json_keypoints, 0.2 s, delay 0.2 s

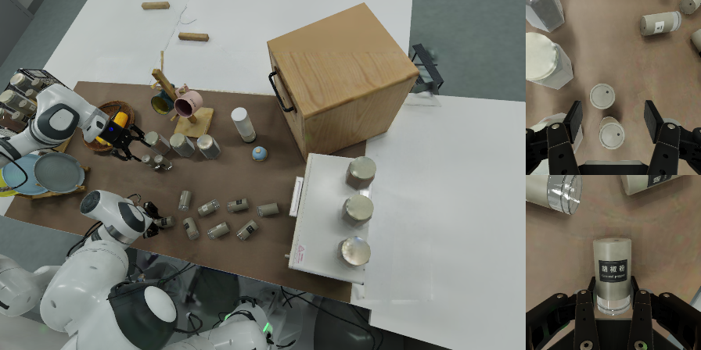R 293 33 24, -1 -2 -100, -93 -37 1, 40. L 539 123 147, -15 -47 -87, -99 13 10, 67. Camera 246 -572 936, 31 23 -92, 20 -96 -17
{"right": {"points": [293.5, 34.9, 143.8, 320.2, 43.9, 23.5, 264.9, 21.6, 24.3]}, "left": {"points": [557.2, 179.7, 251.0, 496.4, 129.1, 150.8, 582.4, 117.4, 142.4]}}

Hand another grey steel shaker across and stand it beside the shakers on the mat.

{"right": {"points": [290.2, 29.0, 236.3, 304.6, 39.4, 117.2, 288.1, 28.2, 115.9]}, "left": {"points": [560.4, 212.3, 291.9, 497.3, 134.6, 212.4, 578.7, 148.2, 182.9]}}
